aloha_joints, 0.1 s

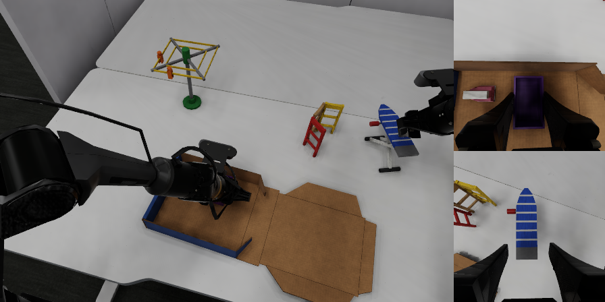R joints -9 129 -119 11 62 -30, 545 -348 155, 39 14 -91, 34 -94 0, 64. L joints -43 121 -67 45 25 -81, 367 51 23, 47 -4 -88, -7 -100 0, 43. Camera 5 -61 689, 57 15 -81, 25 -97 0
[-0.746, 2.103, -1.168, 0.793, 0.431, -1.408, 0.43, -0.162, 2.256, -2.069, 0.189, 1.084, -0.532, 0.64]

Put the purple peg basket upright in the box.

[-0.746, 2.104, -1.167, 0.795, 0.431, -1.409, 0.34, -0.163, 2.262, -2.071, 0.197, 1.080, -0.542, 0.65]
